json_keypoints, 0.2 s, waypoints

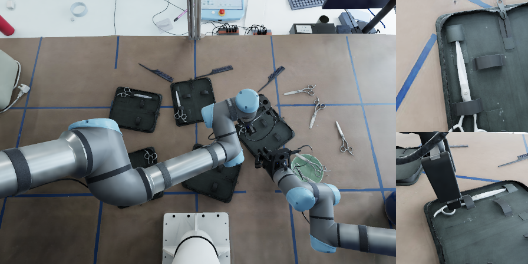R 366 -293 33, 70 16 -70, 22 -98 0, 22. L 491 -224 36, 7 -17 -98, -90 -43 1, 72. Camera 149 1 1041, 29 -1 -96, -3 -100 1
{"right": {"points": [282.3, -311.7, 117.1, 361.3, -271.8, 33.3, 370.8, -313.2, 33.2]}, "left": {"points": [481.9, -204.3, 154.1, 449.3, -244.1, 36.4, 531.9, -204.6, 35.8]}}

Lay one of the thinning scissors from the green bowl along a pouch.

{"right": {"points": [282.3, -313.1, 129.2, 355.9, -250.0, 45.1, 376.1, -339.1, 45.5]}, "left": {"points": [482.7, -203.0, 176.3, 449.2, -242.2, 58.6, 532.1, -202.4, 57.6]}}
